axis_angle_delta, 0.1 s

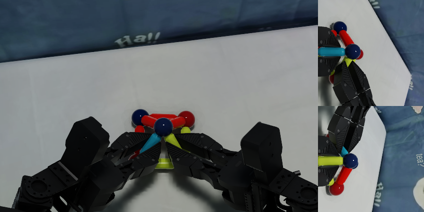R 373 -61 49, 69 52 -50, 49 -85 -20, 18. L 387 -14 47, 39 -68 -62, -86 -50 1, 17. Camera 147 34 761, 39 -11 -91, -27 -96 0

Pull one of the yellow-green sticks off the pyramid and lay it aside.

right position: -0.2 -0.1 0.2; rotation: 0.38 -0.92 0.00 8.6; gripper: 0.0
left position: 0.0 -0.1 0.0; gripper: 0.0
